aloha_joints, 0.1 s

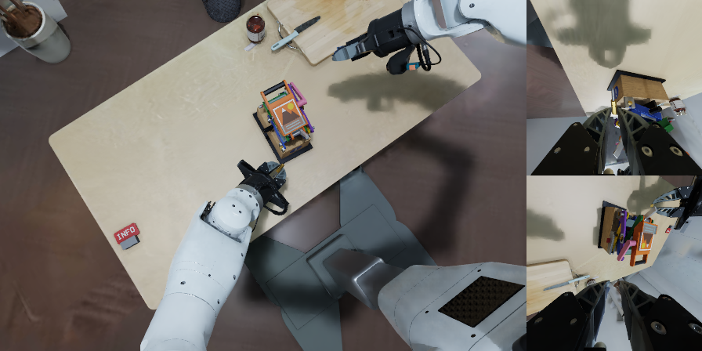R joints 9 -34 -13 -91 -37 -42 19, 540 -130 264, 38 56 -74, -17 82 54, 14. L joints -23 -42 63 -104 106 10 17, 411 91 118, 24 -70 -68, 96 27 6, 8. Camera 304 207 903, 14 -9 -99, -52 -85 0
[-0.402, -0.728, 1.100, -1.818, 1.854, 0.169, 0.297, 0.10, 0.153, -0.591, -0.224, -1.585, -0.645, -0.727, 0.325, 0.18]

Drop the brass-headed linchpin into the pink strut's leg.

[-0.345, -0.675, 1.066, -1.763, 1.845, 0.320, 0.323, 0.00, 0.153, -0.591, -0.224, -1.585, -0.645, -0.727, 0.325, 0.16]
